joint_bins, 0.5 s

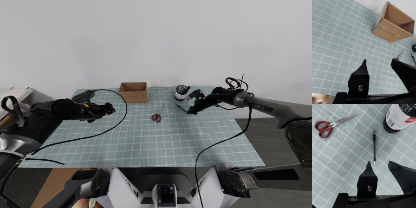R joints 8 95 -57 20 39 -46, 348 -202 70, 27 23 -93, 63 -77 0, 50. L joints 3 59 -46 -6 50 -16, 262 289 178, 49 -5 -87, 31 -92 23, 69. Camera 19 30 564, 61 1 -79, 0 -100 -2

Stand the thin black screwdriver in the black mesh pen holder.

128 128 128 128 128 128 127 145 105 148 139 115 160 178
